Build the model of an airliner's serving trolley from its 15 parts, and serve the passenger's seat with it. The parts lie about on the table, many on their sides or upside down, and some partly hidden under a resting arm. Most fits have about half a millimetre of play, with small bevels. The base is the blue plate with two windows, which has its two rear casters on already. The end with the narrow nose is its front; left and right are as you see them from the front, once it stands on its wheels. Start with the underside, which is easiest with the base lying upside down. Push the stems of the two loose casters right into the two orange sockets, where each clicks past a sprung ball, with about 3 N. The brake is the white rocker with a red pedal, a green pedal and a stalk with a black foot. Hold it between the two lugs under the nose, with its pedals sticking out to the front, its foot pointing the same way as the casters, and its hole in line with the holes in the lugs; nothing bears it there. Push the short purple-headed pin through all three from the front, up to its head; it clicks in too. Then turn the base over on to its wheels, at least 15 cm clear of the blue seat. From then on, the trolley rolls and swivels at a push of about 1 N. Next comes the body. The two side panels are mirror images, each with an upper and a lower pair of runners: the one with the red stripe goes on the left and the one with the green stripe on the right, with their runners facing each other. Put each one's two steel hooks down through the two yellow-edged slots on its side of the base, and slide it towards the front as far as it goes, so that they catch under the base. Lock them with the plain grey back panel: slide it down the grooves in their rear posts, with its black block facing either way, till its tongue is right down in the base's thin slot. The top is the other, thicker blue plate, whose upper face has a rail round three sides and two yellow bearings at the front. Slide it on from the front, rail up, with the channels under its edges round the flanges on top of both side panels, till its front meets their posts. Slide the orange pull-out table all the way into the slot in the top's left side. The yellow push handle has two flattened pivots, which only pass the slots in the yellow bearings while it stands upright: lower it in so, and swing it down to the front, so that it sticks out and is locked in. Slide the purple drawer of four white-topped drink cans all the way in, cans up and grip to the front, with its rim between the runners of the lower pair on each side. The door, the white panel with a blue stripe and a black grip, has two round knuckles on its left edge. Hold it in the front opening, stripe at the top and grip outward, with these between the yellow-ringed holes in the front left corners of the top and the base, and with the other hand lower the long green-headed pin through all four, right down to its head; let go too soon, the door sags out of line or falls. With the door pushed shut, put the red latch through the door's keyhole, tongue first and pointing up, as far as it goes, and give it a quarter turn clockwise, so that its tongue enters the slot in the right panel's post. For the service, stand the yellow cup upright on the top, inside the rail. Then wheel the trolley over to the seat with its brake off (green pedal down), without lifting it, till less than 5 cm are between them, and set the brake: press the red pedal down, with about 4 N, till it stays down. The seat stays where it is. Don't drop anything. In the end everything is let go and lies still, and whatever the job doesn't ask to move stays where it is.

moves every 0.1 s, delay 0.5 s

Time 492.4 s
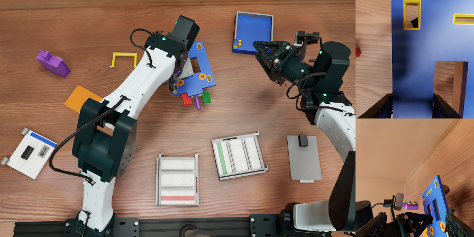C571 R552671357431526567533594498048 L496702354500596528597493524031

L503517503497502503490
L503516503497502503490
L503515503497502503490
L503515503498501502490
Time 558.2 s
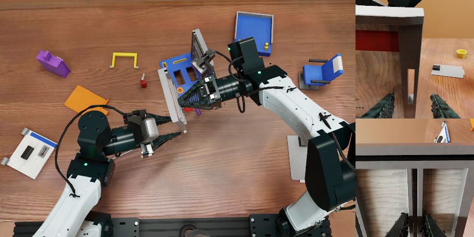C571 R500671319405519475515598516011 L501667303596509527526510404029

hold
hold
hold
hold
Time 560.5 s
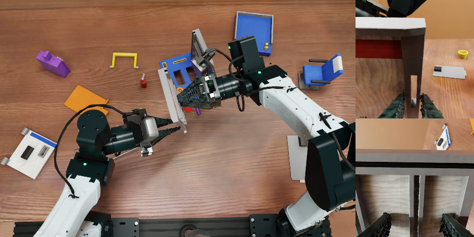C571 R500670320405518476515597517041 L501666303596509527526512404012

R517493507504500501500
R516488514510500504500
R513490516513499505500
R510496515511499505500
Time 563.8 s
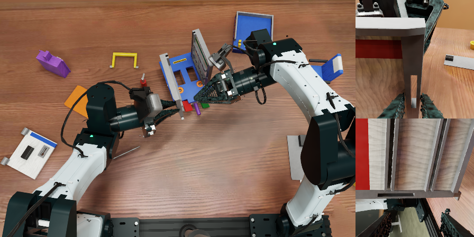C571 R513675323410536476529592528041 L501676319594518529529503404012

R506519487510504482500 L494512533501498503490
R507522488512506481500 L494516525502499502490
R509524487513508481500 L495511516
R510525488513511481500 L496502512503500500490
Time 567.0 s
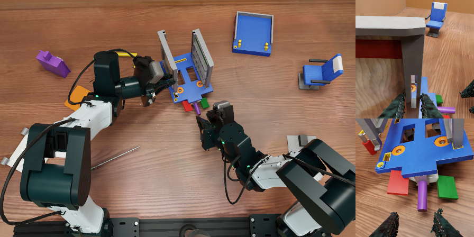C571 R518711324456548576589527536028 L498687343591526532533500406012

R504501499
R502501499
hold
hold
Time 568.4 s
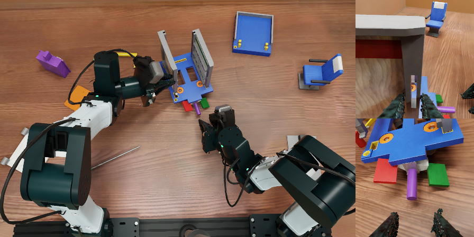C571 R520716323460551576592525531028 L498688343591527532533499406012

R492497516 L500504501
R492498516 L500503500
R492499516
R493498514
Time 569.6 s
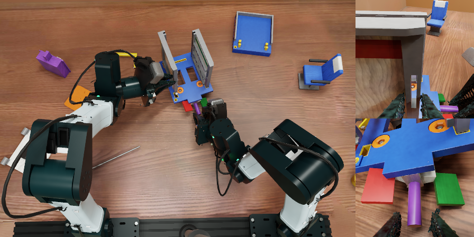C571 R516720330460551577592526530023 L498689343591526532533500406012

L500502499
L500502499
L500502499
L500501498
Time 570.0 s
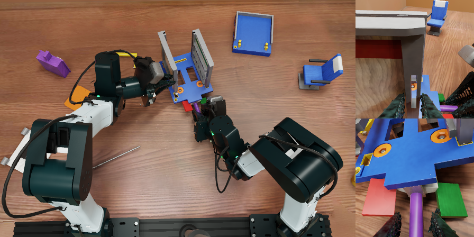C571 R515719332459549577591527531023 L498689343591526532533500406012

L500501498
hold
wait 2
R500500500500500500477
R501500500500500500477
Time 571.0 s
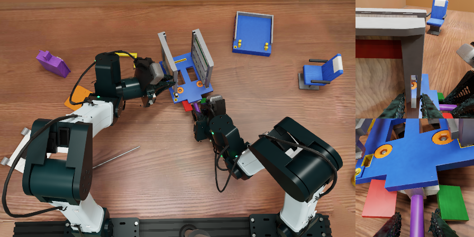C571 R515719332459549577591526532017 L498690343591527532533500406012

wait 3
L499502500501501500490
L499505500
L498506500
L499506500
L499506500
L500505500
L500505500
L500505500
L500504500
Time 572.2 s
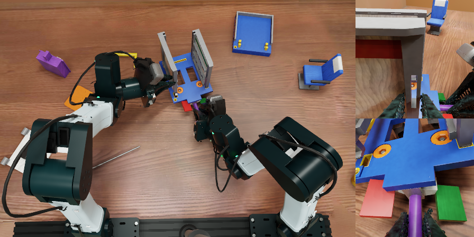C571 R515719332459549577591526532011 L498690343591526532533500406012

hold
hold
hold
hold
L500500500
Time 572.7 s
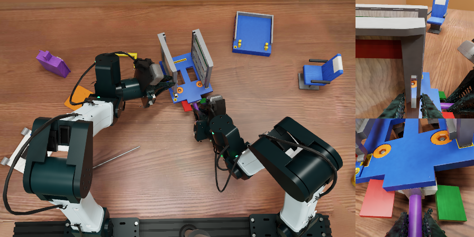C571 R515719332459549577591526532011 L498691343591527532533500406012

hold
L500501500
L500502500
L500503500
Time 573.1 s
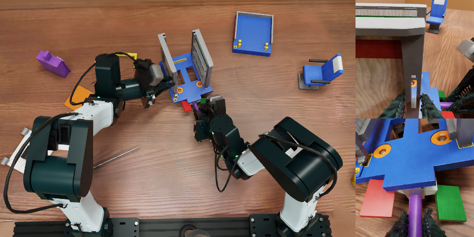C571 R515719332459549577591526532011 L498691343591526531532500405012

L499503500
L500503500
L500502499
L500502499
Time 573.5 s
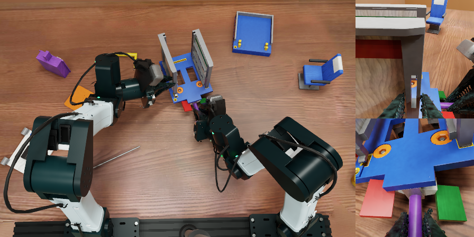C571 R515719332459549577591526532011 L498691343591526531532501405012

L500503499
L500503499
L500504499
L500503499
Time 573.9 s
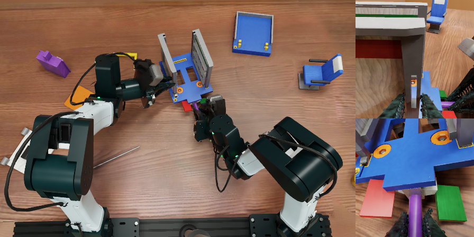C571 R515719332459549577591526532011 L498692343591526531532501405012

L500503499
L500503499
L500503499
L500503499
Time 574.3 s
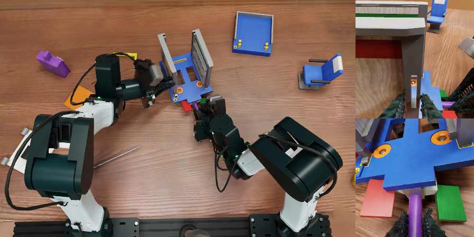C571 R515719332459549577591526532011 L498692344591526531532501405012

L500503499
L500503499
L500502499
hold
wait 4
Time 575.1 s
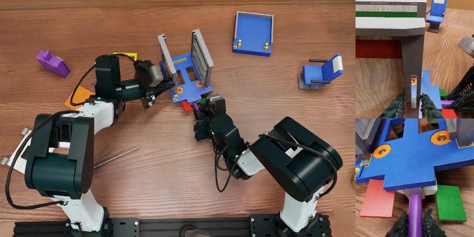C571 R515719332459549577591526532011 L497693343591526531532500405012

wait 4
L500500501
L500502501
L500503500
L500505500
L500506500
L500508500
L500508501
L500507501
L500505500
L500504500
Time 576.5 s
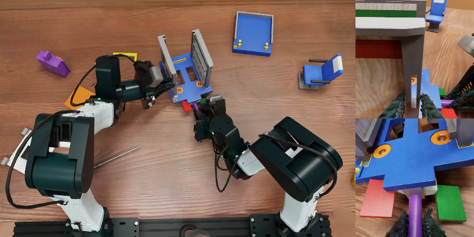C571 R515719332459549577591526532011 L497693343591526531532501405012

L500504500
L500504500
L502503499
L503502497499501500490
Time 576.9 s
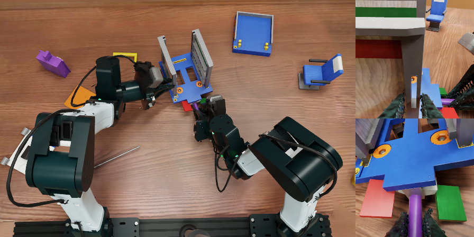C571 R515719332459549577591526532011 L497694343591526531532501405012

L502501497
L502501496
L502501495
L502500495
L502500494
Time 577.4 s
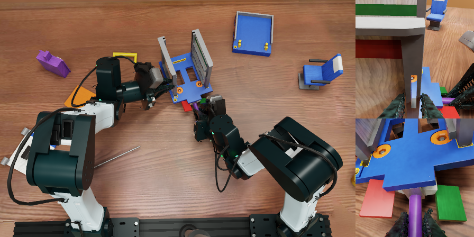C571 R515719332459549577591526532011 L497695343591526531532501405012

L502500493
R501498501 L504501491497501500490
R501497502501501500490 L505502489496502499490
R501496503502502501490 L506502487495503499490
R501495505 L507503484493504498490
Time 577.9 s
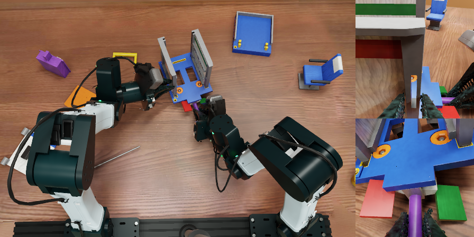C571 R515719332459549577591527532011 L497695343591526532532501405012

R501495504 L507503485493504498490
R501495504 L507503485494504498490
R501495504 L507503485494503498490
R501495504 L507503485493503498490
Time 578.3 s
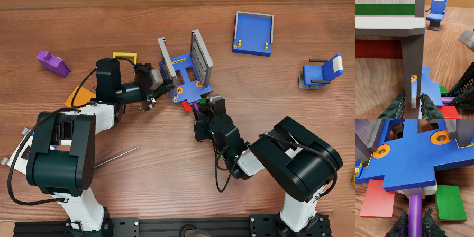C571 R515719332459549577591526532011 L497695343591526532532502405012

R500496503 L505502488494503499490
R499497501501501500490 L504501491495502499490
R499498501 L503500493497501499490
R499498500 L502500495498501500490
R500499499500500500490 L501500496498500500490
L501499496
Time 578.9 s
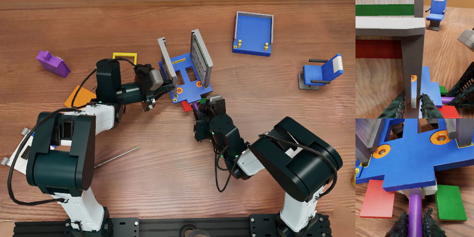C571 R515719332459549577591526532011 L497695342591526532532502405012

L501500496
L501500496
L501500496
L501500496
L501500496
L501500496
L501499497
L501499498
L501499498
L501499498
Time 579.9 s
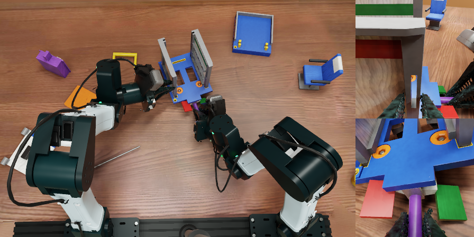C571 R515719332459549577591526532011 L497695342591526532533502405012

L501499498
L501499498
hold
hold
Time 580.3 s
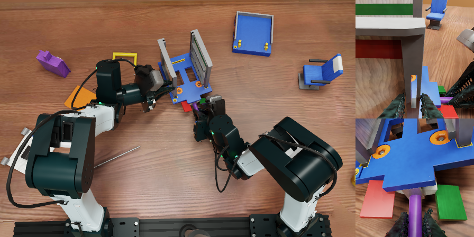C571 R515719332459549577591526532011 L497695342591526532533502406012

hold
L501499498
L502500497499501500490
L502500497
L502500497498500500490
R501499502 L502501496498500499490
R501497503501501501490 L503502494497501499490
R501496504 L504503492495502498490
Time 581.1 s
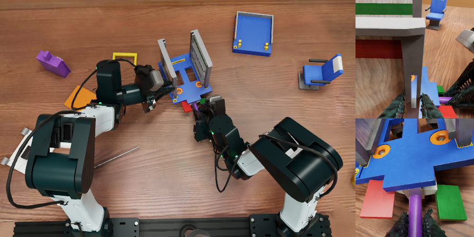C571 R515719332459549577591526532011 L497695341591527532533501406012

R502496505502502501490 L506504490495503498490
R502496505 L506503490495503498490
R502496505 L505503491495503498490
R501497504 L503502493497503498490
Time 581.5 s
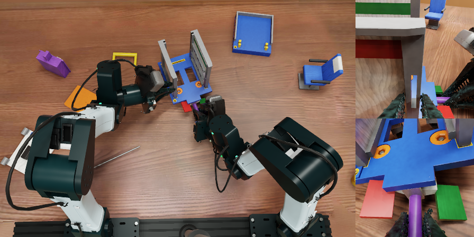C571 R515719332459549577591526532011 L498695341591527532533500406012

R500498502501501500490 L502501496498502498490
R500498502 L502501496498502498490
R500499502 L501501497498501499490
R500499501 L500501498499501499490
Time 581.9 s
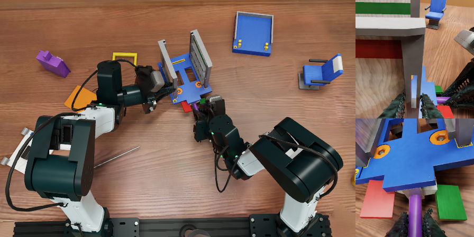C571 R515719332459549576591526532011 L498695341591527532533500406012

hold
hold
L500501498
L500501498
L500501498
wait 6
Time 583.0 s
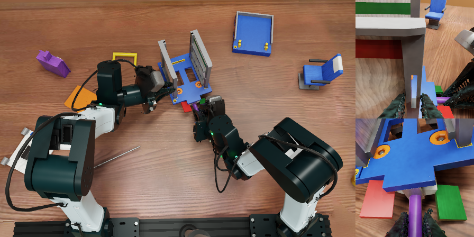C571 R515719332459549577591526532011 L498695341591527532533500406012

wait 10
R501500501500500500514 L501501499499500500521
R501500501500500500514 L501501499499500500522
R500501500499499500511 L500500502501499500516
R497507494496496499500 L498497513506496503500
R495507493496495500500 L496497515507495504500
R494504494497495500500 L496497515506495505500
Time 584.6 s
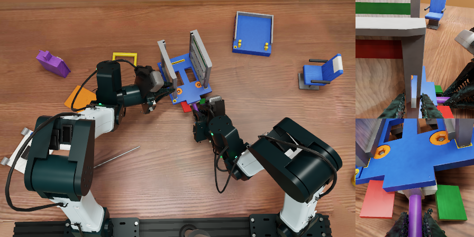C571 R515718332459549577591526532012 L498695340591527531533499406014

R495503495498496500500 L496497515506495504500
R496502497499497501500 L497497514506495504500
R497500498 L498496511505496503500
R501497493 L492494506504498502500
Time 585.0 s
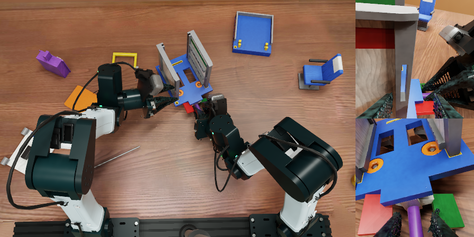C571 R516717334462547580592525529023 L499696336594525525528491404032

R505494488 L487492500
R508491484 L483491496
R509490482 L482486495503500499500
R509493484 L484483494504501498500
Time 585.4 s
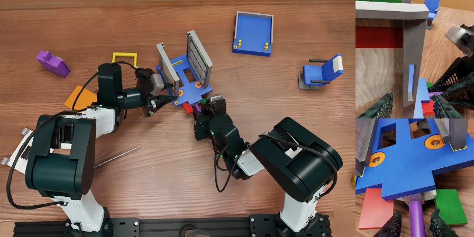C571 R515718333460549578592526531023 L498697338592527529531495405032

R509496485 L487484493503502498500
R508498486 L489487492502502498500
R507498486 L490486493503502498500
R507498486 L490485493504502497500
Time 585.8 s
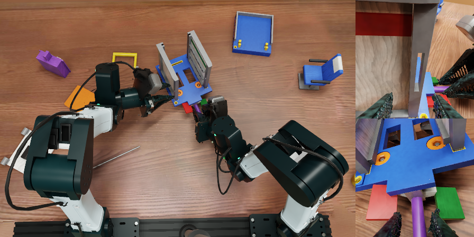C571 R516716331458548577591527532023 L495698339591530530533495406032

R507498485 L490485493503502497500
R506499488 L492487493502502497500
R505501490 L495488494502502498500
R505503492 L498488495503502498500
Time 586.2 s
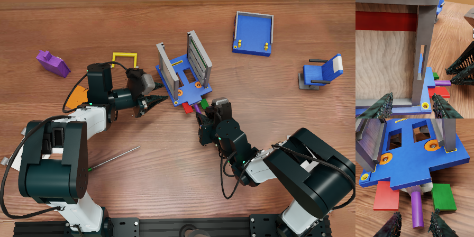C571 R518714328458547578591527532023 L491697338590530531533496406032

R504503492 L498487497503501498500
R504503493 L498487497502501497500
R504503493 L498488497502501497500
R504502495 L498491497
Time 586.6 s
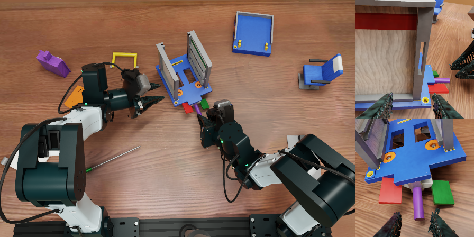C571 R519712326458547577590527533023 L489696337591529531533496406032

R503501497 L499495497
R502500499 L500499498
hold
L500502498
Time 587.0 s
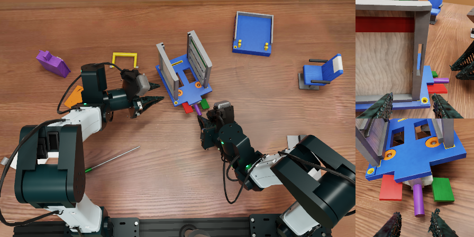C571 R519713325458548577590527533023 L489695337591529530533498405032

L500503498
L500503498
L500503498
L500502499
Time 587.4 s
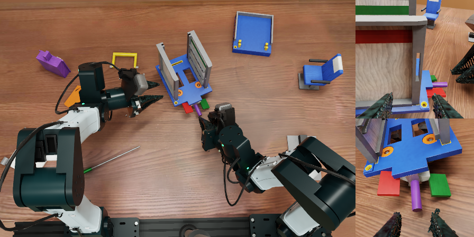C571 R520713324459548578591526532023 L489692336592526530532499405032

hold
hold
hold
R512499500495502494500
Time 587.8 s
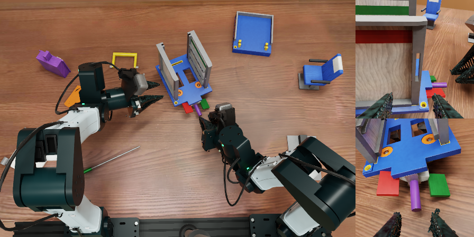C571 R520713324459548578591526531023 L489692336592526530532498405032

R523499500491505488500
R528489506492506487500
R529481515495507488500
R529479518494507488500
R529480517493506488500
R529481517492505488500
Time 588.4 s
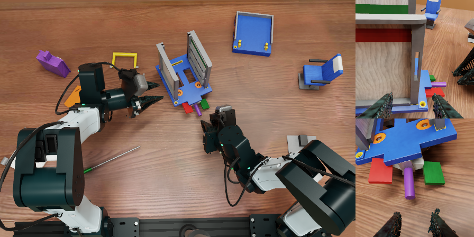C571 R523716321463557573593522529023 L489693336592526530532497405032

R530482517492505489500
R530482517490504490500
R531483516489504490500
R529483516488503492500
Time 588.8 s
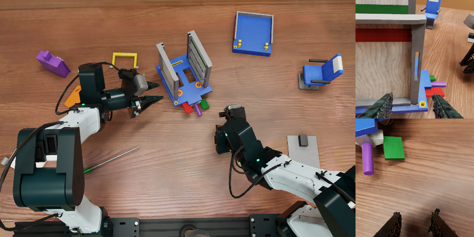C571 R535717319480574564598509520023 L489693336592526530532497405032

R529487514486502493500
R530492513484502494500
R531495511483502496500
R531495511482501497500
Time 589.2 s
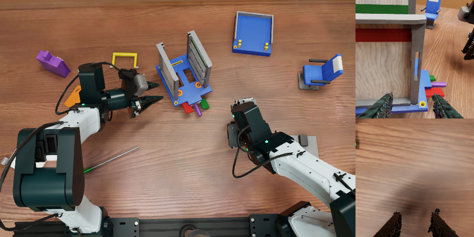C571 R547715319497587550599497512023 L489693336592526530532497405032

R531495511481501498500
R531496512481501500500
R532497512481501502500
R532497510481502503505
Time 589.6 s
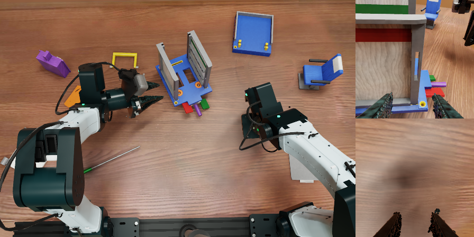C571 R559711319509595531599488507023 L489693336592526530532497405032

R532498509481502504505
R533498510481502506500
R534500509481502508500
R522502511489501507500
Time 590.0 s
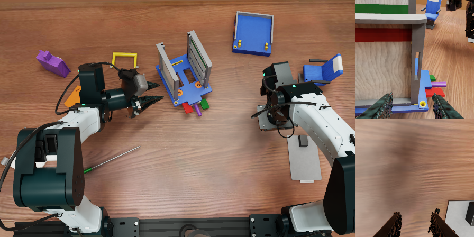C571 R570710319515599506599485505023 L489693336592526530532498405032

R519503510491501507500
R518501507490501507500
R522503508489502507500
R516505508493501506500
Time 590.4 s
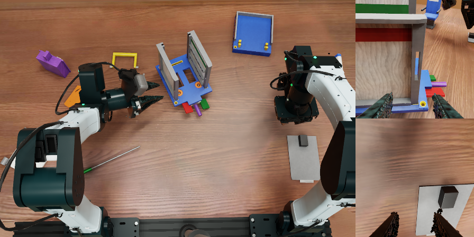C571 R582708318513597481599487502028 L489693336592527530532498405032

R511509506495501506500
R508511503496501505500
R509513502496501505500
R509513502496501505500
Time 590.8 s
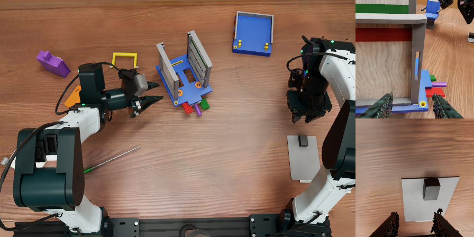C571 R589706319508594467600492501028 L489693336592527530532498405032

R508512502496501505500
R508512502496502505500
R508512502497502505500
R506510503498501504500
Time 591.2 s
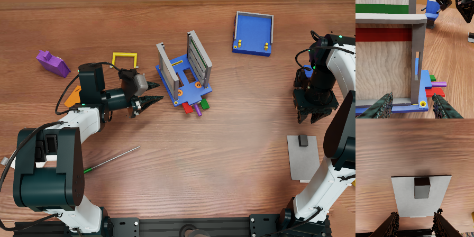C571 R592707319506592461600494500028 L489693336592527530532498405032

R504508504499501504500
R503507505499501504500
R503507504499501504500
R503507505499501504500
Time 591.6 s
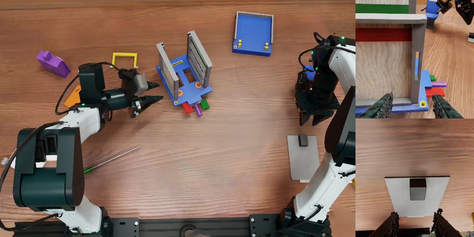C571 R594710317504590458600496500028 L489693336592527530532498405032

R502507504499501503500
R501506503
R500503502
R501501502
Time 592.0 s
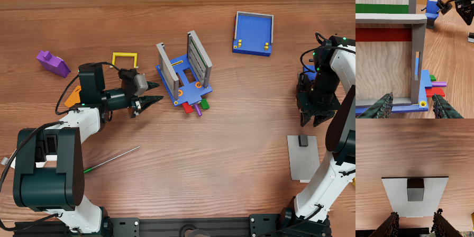C571 R595710317503590457600496500028 L489693336592527530532498405032

hold
hold
hold
hold
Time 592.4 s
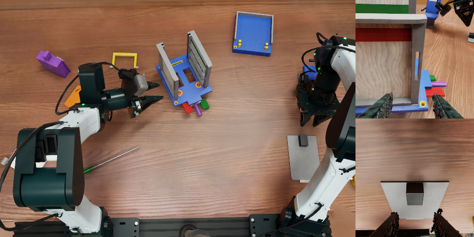C571 R595712318501590456600499499028 L489693336592527530532498405032

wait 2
R500505497
R500511494
R499516491499500500500
R498518484496501501500
R498512486496501501500
R499508489497500501500
R499508490
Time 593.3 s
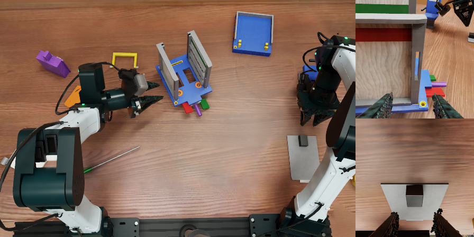C571 R596712319500590457600499499028 L489693336592527530532498405032

R498510489
R498510488
R498510488
R498510488
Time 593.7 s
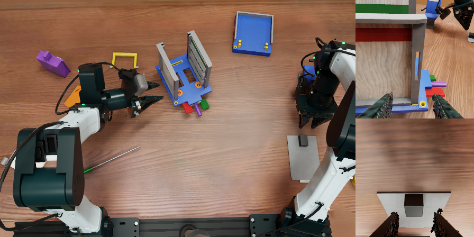C571 R596716317500590457600499498028 L489693336592527530532498405032

R498510488
R498510488
R499510488
R499510488
